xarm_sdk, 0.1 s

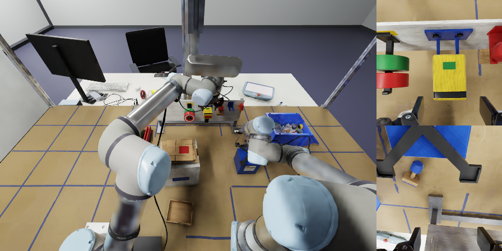R 545 -320 214, 58 -5 -81, -4 99 -9, 72. L 657 -128 290, 29 0 -96, 0 -100 0, 69. Camera -70 -12 926, 68 1 -73, 0 -100 0
right.set_servo_cartesian([545.3, -320.1, 214.1, -173.3, 34.9, -173.6])
right.set_gripper_position(701)
left.set_servo_cartesian([657.3, -128.4, 289.7, -179.8, -16.7, 0.0])
left.set_gripper_position(666)

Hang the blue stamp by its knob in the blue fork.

right.set_servo_cartesian([606.7, -392.5, 148.1, -179.6, 17.0, -192.7])
right.set_gripper_position(703)
left.set_servo_cartesian([657.3, -128.4, 291.2, -179.8, -16.8, 0.0])
left.set_gripper_position(668)
